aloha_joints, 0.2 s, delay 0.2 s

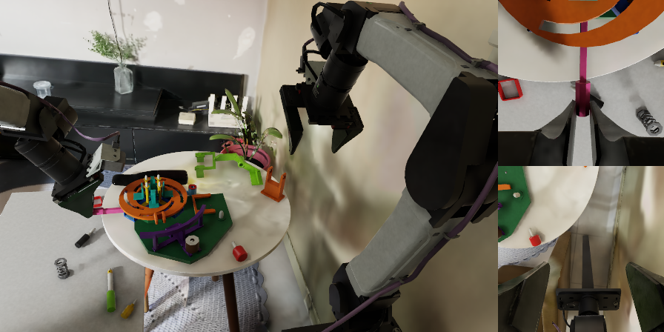R joints 3 77 85 -72 1 2, 268 -300 238, 42 0 -91, 0 -100 0, 83. L joints -17 111 73 -38 31 66, 355 138 37, 5 -55 -83, -100 -5 -3, 15. Camera -269 -20 560, 80 -24 -55, -21 -97 11
[-0.302, 1.938, 1.276, -0.658, 0.535, 1.155, 0.17, 0.045, 1.350, 1.476, -1.261, 0.021, 0.042, 0.96]

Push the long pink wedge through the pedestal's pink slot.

[-0.320, 1.961, 1.303, -0.665, 0.526, 1.138, 0.00, 0.045, 1.350, 1.476, -1.261, 0.021, 0.042, 0.97]
